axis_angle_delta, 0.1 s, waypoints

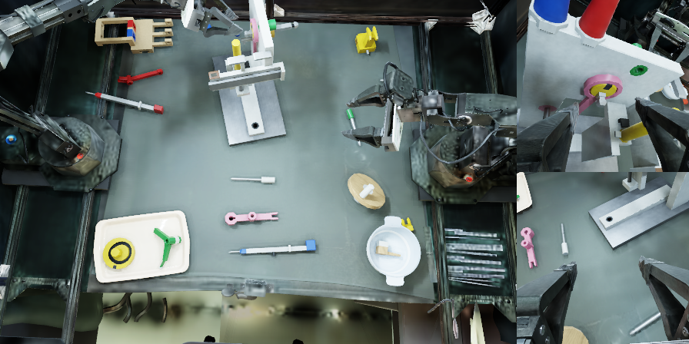R 41 -180 192, 11 86 -49, 98 -18 -11, 64. L 215 67 265, -3 -90 -43, -85 -20 48, 57. Camera -303 -5 972, 27 2 -96, 4 -100 -1

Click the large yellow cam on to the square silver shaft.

right position: 0.0 0.0 0.1; rotation: 0.92 0.30 -0.24 0.1
left position: 0.1 0.2 -0.1; rotation: 0.42 0.72 0.55 0.4; gripper: 5.6
